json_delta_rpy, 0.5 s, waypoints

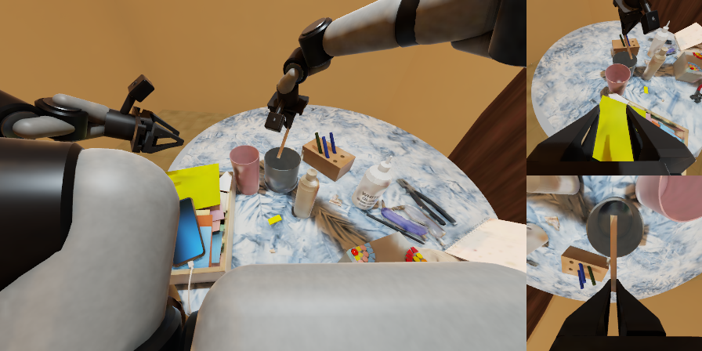R 576 -18 243, 23 -13 -96, 47 88 0, 8. L 445 282 291, 43 -69 -58, -85 -53 0, 42. Base. Camera 66 61 540, 69 1 -72, -1 -100 -2

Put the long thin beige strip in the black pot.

{"right": {"position": {"x": 5.0, "y": 0.0, "z": -105.0}, "grip": 0.01}, "left": {"position": {"x": 0.4, "y": 0.2, "z": 1.0}, "rotation": {"roll": 0.3, "pitch": -0.4, "yaw": -0.4}}, "base": {"forward": -0.9, "left": -0.2, "turn_left": 0.0}}
